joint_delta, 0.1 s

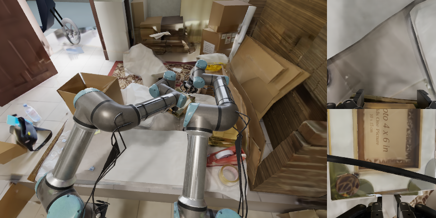R joints 85 -30 40 -110 -79 31, 912 -202 92, 20 18 -96, 55 80 26, 23. L joints 53 -45 64 -110 -90 -2, 696 -50 83, 0 0 -100, 57 82 0, 88. Camera -93 -61 917, 69 4 -72, 7 -100 1

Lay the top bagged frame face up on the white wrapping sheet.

R503485527485499503499 L501513479510501500500
